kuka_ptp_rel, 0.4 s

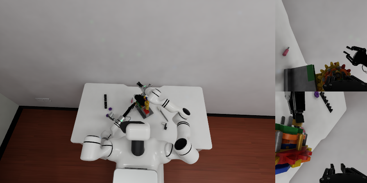R joints 63 104 68 77 32 -64 103, 543 15 262, 65 33 -69, 42 59 69, 23. L joints -4 -129 -80 -38 -153 60 255, 416 51 169, 81 -59 7, -14 -8 99, 22. Camera -157 -18 1373, 50 3 -87, 4 -100 -2

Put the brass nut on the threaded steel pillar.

R: GRIP(23.2)
L: PTP_REL {A1 0.11, A2 0.04, A3 0.03, A4 -0.32, A5 0.16, A6 -0.25, A7 -0.03}
L: GRIP(36.6)
